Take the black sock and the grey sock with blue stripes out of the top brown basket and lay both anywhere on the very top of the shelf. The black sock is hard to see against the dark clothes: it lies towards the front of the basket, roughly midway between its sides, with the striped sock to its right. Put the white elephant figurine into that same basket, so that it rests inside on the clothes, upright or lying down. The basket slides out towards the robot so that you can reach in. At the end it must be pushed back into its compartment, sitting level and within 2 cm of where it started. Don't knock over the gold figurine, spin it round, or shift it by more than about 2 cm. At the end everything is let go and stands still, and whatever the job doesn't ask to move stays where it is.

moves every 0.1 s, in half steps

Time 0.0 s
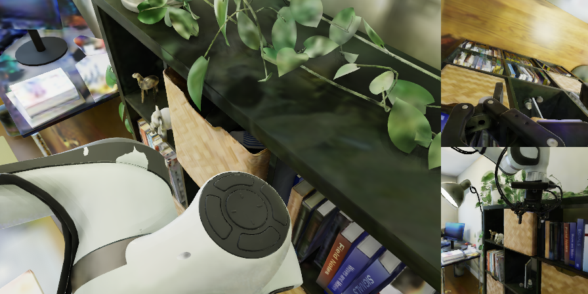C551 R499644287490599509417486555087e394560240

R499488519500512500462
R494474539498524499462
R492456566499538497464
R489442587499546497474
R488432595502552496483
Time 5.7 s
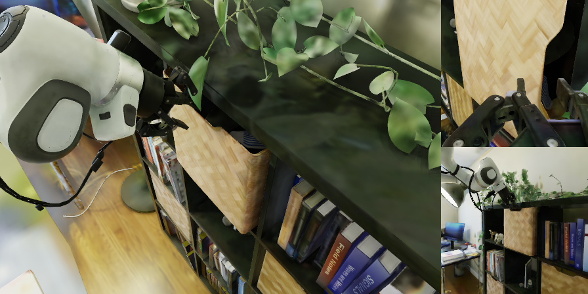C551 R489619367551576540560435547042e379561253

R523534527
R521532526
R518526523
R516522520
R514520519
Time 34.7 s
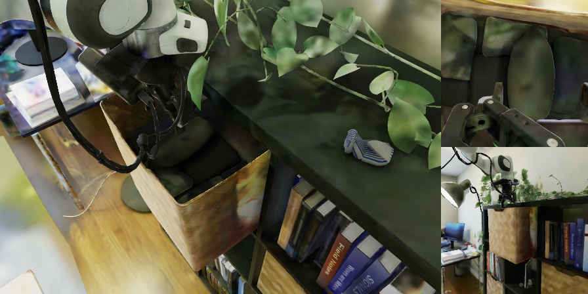C551 R476619363500600500430500571087e406560267

R507496505
R502496501
R498498499
R497500497
R497500497
R497500497
R497500497
R497500497
R497500497
R497500497
R497500497
R497500497
R497500497
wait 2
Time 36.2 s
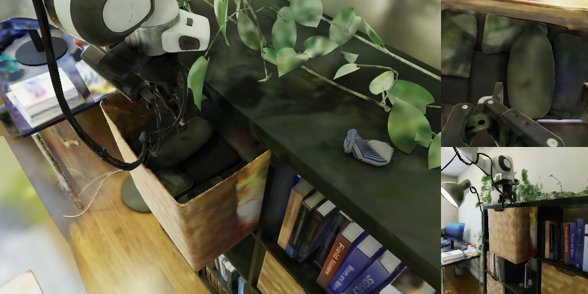C551 R477619364500600500430500571087e407561267

hold
R501526498
R501552498
R500574500
R504584502
R503566503
R504558502
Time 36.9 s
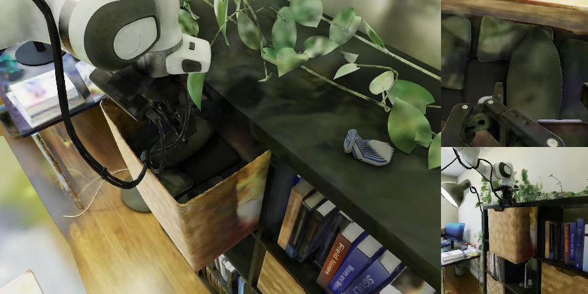C551 R477630363499600498430500571087e407561267

R503548503
R505544504
R505534504
R506530502
R506526502
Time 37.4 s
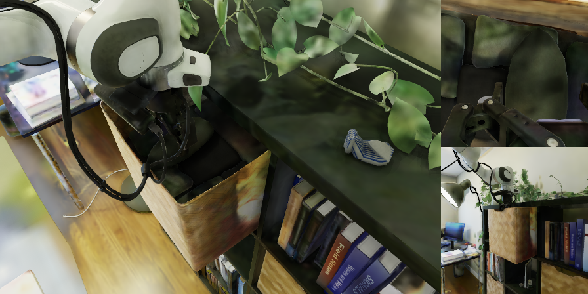C551 R476636363499600498429500571087e407561267

R506526502
R506526502
R505526504
R505526504
R507522505
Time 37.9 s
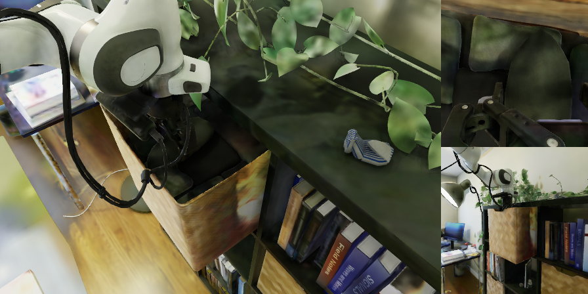C551 R476640363499600499429500571087e407561267

R507516503
R507512503
R507508505503502497460
R507508505503502497460
R507506505503502497460
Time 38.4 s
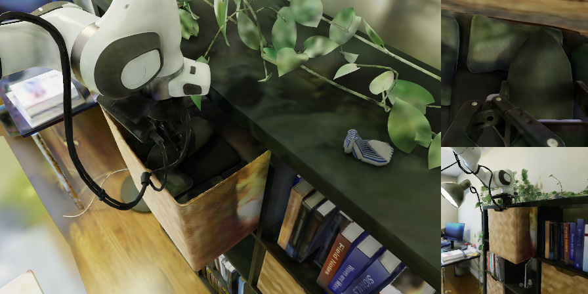C551 R476641364500600499430500571071e407561267

R506506502503500499460
R504504500503500499460
R504502500502500501460
R503502499502500501460
R501502498500500500460
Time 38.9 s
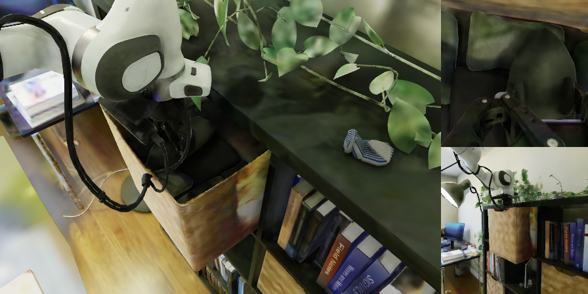C551 R477641364500600500430500571061e407561267

hold
hold
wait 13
R497470497
R493444495
R492412492
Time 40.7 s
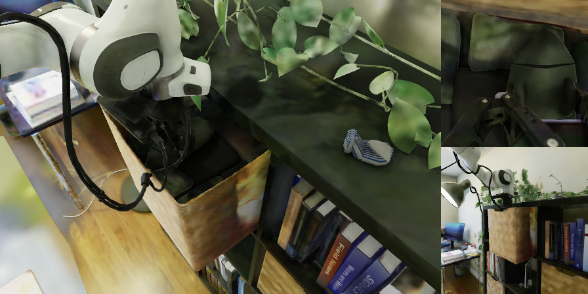C551 R477640363500600500430500571061e406560267

R494390493503500499490
R499374493506500496490
R504368491508502492490
R513358486512504488490
R519348482514506482490
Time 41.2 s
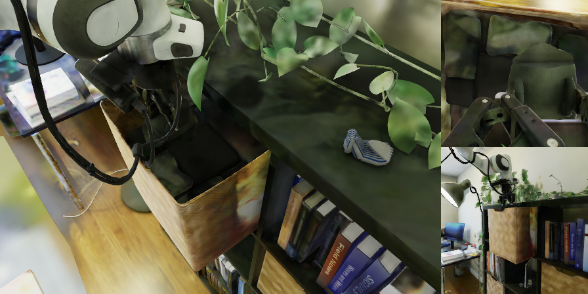C551 R478617361506600504431501573061e402560263

R526342479517506479490
R532340475516508477490
R558356475517508475490
R584372477517508475490
R601414486514508478490
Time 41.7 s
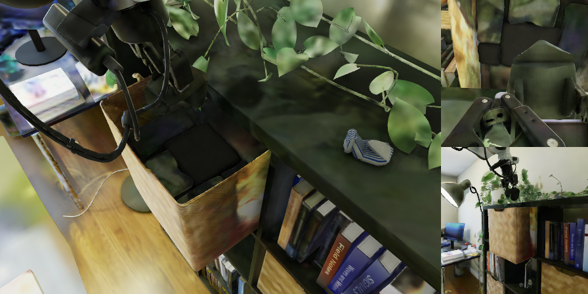C551 R486589355522596516436502576061e397559257

R613448496512506481490
R616474503509504484490
R593488511507500490490
R596492515505500489490
R600490516505500487490
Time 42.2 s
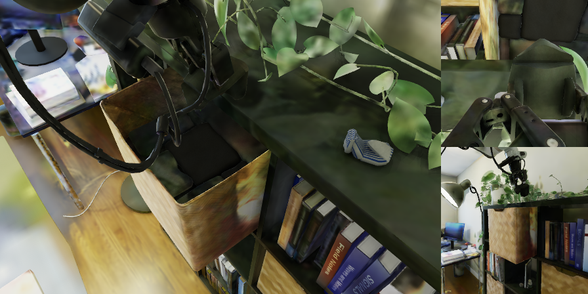C551 R501585353531593520438503579061e400559258

R611488514508502486490
R592490513507500490490
R597494511504500491490
R601494512504500491490
R612494513505502489490
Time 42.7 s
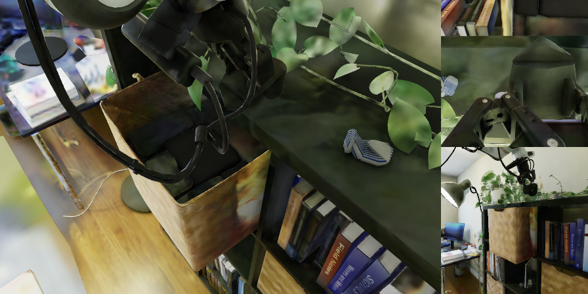C551 R516585353536590523440504580061e406560261

R595496512504500491490
R597506513503500493490
R599514513
R605520514502500496490
R585514514
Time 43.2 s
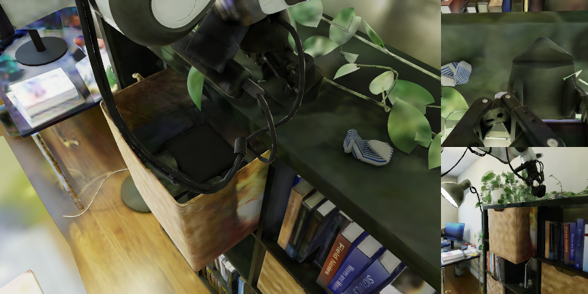C551 R530587352539589523442505581061e413561265

R574522514499500502490
R561526515498500504490
R553528514498500506490
R543524512498498506490
R535522509497498507490
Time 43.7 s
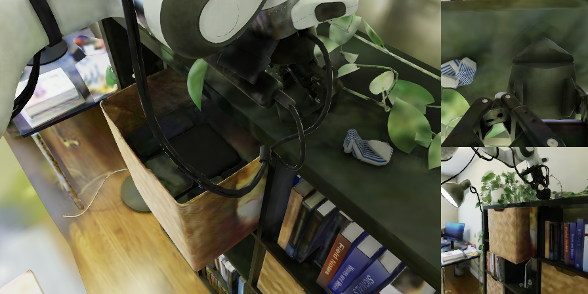C551 R538593353538590521442505582061e419564269

R529520508497498507490
R526518506499498508490
R522520505499498508490
R521520507499498508490
R519524506499498508490
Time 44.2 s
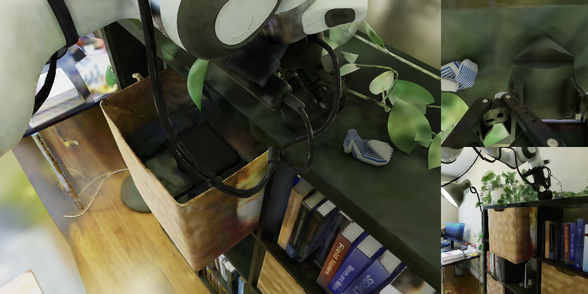C551 R540595353536591519442505582060e422565271

R519528506498498510490
R519528506499498508490
R519526506499498508490
R517520507500496506490
R515514506500496506527
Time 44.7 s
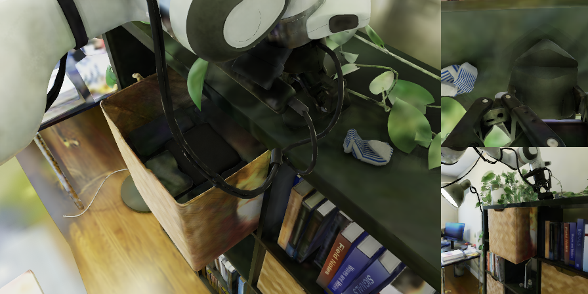C551 R541598353535592518442506581060e424566272

R513510505502498505527
R513508505502498505527
R512506507503498503521
R508502508501498503512
R501498507
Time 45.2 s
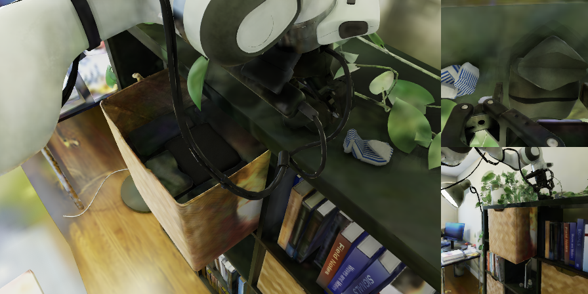C551 R543599353533593518442504581087e426567273

R497496507
R496494505
R496496500
hold
hold
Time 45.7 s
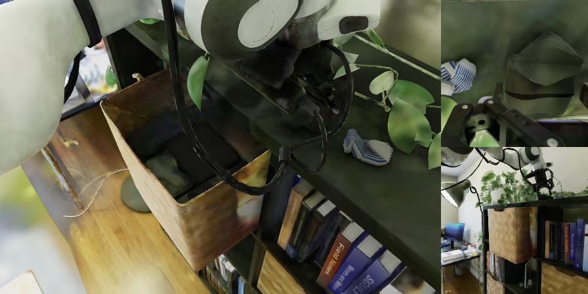C551 R543599354532593519441504581087e426567273

R499502497
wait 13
R488472493
R479444489
R447420497
R419402507499498502500
R406430527498498506500
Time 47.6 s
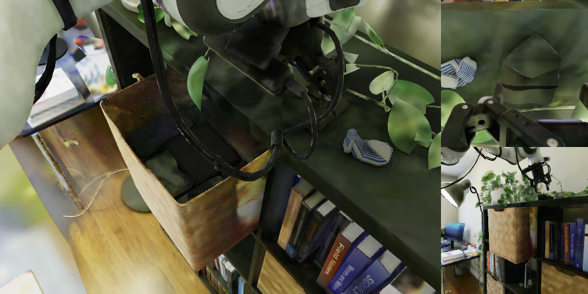C551 R536589353531593519440504580087e424566272

R404462542498498506500
R414494550496500505500
R445508538496500505500
R447516534494502504500
R445518533492502503500
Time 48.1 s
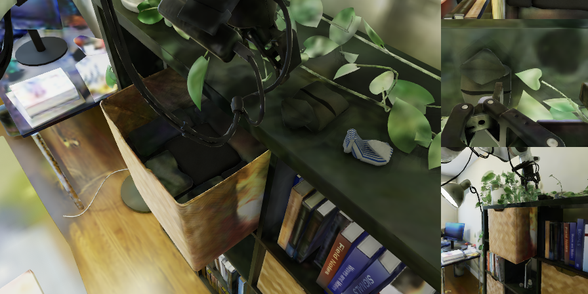C551 R521587361527594520438501579087e420564273

R433518539492502503500
R446512529494502500500
R442512530494502500500
R438512528493500501500
R430514533493500501500
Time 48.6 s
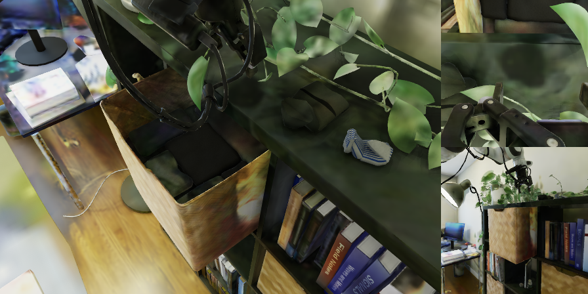C551 R508590371522596518437500577087e417564274

R446510525494502500500
R445512527492502499500
R440512529491502501500
R431514536493500501500
R449510528494502500500
